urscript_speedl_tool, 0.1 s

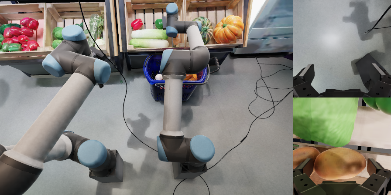R 217 812 1161, 22 87 43, -4 -43 90, 85. L -270 652 520, 0 100 0, 79 0 -62, 85. Camera 1271, -1 84 54, 100 1 0

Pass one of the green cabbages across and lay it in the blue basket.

speedl(in_tool([0.003, 0.002, -0.096, 0.00, 0.00, 0.00]), a=5) # right
rq_move(0) # right
speedl(in_tool([0.094, -0.016, 0.004, 0.07, 0.03, 0.13]), a=5) # left
rq_move(24) # left
